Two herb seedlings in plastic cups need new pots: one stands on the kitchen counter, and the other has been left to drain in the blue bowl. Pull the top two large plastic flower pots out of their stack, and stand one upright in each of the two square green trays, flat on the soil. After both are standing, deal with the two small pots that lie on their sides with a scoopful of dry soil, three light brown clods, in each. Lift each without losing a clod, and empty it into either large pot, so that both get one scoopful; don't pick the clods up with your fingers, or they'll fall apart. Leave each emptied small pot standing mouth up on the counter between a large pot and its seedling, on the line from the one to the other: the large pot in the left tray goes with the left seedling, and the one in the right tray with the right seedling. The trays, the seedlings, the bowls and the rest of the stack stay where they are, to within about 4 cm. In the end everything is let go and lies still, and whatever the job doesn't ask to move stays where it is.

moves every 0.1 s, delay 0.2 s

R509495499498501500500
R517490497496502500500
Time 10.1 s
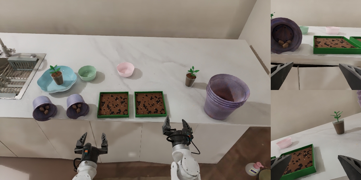C547 R554695385501506600595531497076e550683242 L456709370501515599600498500076e454680228

R533479495493503499490
R543474493491504499490
R550466493491505498486
R549467493490505498492
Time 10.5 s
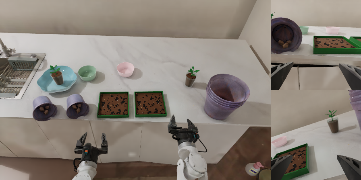C547 R563691384503516599595531492070e552683241 L456709370501515599600498500076e454680228

R544468496492504498488
R537471499494504498492
R533475499495503498495
R521481500498502499500
